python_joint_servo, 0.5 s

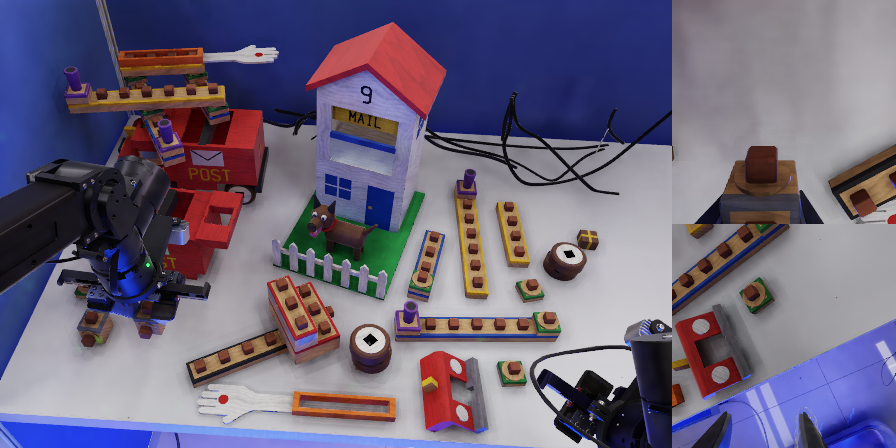R joints 9 53 45 -45 5 41, 255 -277 151, 57 0 -82, -47 -82 -33, 31. L joints -14 120 99 -58 -2 -6, 432 200 73, 14 -2 -99, -15 -99 0, 31. Camera 8 -6 701, 68 -4 -73, -2 -100 3
right.servo_j([0.159, 0.932, 0.785, -0.786, 0.080, 0.718])
right.gripper.move(0.031)
left.servo_j([-0.243, 2.098, 1.724, -1.010, -0.034, -0.100])
left.gripper.move(0.031)

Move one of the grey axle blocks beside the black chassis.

left.servo_j([-0.256, 2.127, 1.728, -0.996, -0.031, -0.092])
left.gripper.move(0.000)
